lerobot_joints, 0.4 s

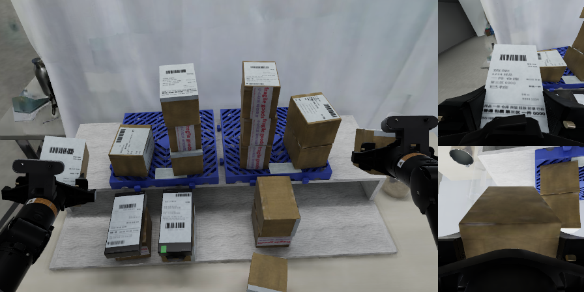R joints -22 59 -62 -8 41 6, 317 -357 353, 81 -18 -56, 18 98 -6, 77. L joints -3 52 -38 40 20 -30, 307 333 297, 89 18 -41, 9 -97 -22, 78. Camera -131 0 828, 71 -1 -71, -2 -100 0
{"right_j1.pos": -22.0, "right_j2.pos": 59.3, "right_j3.pos": -61.8, "right_j4.pos": -8.4, "right_j5.pos": 41.1, "right_j6.pos": 6.1, "right_grip.pos": 78, "left_j1.pos": -2.8, "left_j2.pos": 52.5, "left_j3.pos": -37.9, "left_j4.pos": 39.9, "left_j5.pos": 19.6, "left_j6.pos": -30.0, "left_grip.pos": 78}

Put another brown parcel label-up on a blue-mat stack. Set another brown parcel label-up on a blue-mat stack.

{"right_j1.pos": -21.6, "right_j2.pos": 59.0, "right_j3.pos": -62.7, "right_j4.pos": -9.3, "right_j5.pos": 40.3, "right_j6.pos": 7.0, "right_grip.pos": 60, "left_j1.pos": -2.5, "left_j2.pos": 52.0, "left_j3.pos": -38.0, "left_j4.pos": 39.5, "left_j5.pos": 18.0, "left_j6.pos": -29.3, "left_grip.pos": 60}
